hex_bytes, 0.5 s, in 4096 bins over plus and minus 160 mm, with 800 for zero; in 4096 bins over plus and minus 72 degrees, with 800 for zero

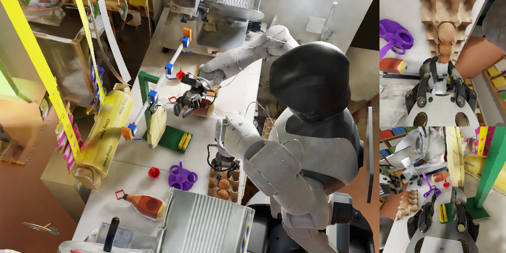R -34 1165 826, -52 0 -85, -84 20 51, 37. L 136 1217 586, -3 99 -16, 99 2 -11, 23. Camera 1335, 0 84 55, 100 -1 0

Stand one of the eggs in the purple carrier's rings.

800800800800800800AF08288468317F97F9827C7F
